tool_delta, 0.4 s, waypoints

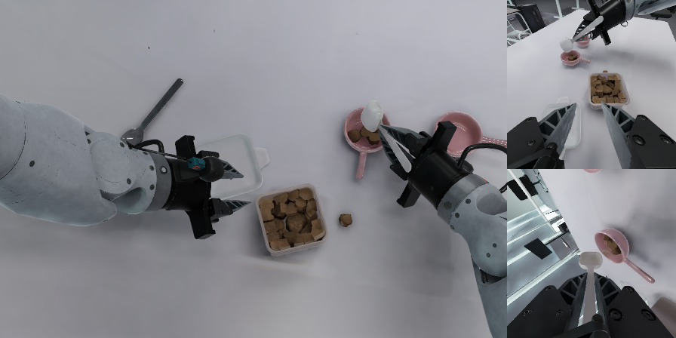R 199 885 354, -54 39 75, -29 75 -60, 9. L -22 876 258, 69 71 16, 24 -1 -97, 39. Camera 978, 0 95 32, 100 0 0

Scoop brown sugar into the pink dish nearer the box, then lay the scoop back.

R501496475504499450491 L500500500500500500501
